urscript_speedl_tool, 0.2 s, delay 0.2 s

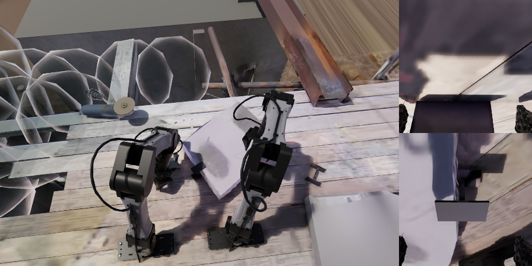R 202 797 395, -13 96 -24, 81 -3 -58, 85. L -207 914 336, -38 87 -30, 59 -2 -81, 84. Camera 932, -2 85 52, 100 2 0

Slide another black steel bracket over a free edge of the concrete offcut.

speedl(in_tool([-0.007, -0.002, 0.000, 0.01, -0.02, 0.01]), a=5) # right
rq_move(22) # right
speedl(in_tool([0.000, 0.000, 0.000, 0.00, 0.00, 0.00]), a=5) # left
rq_move(26) # left
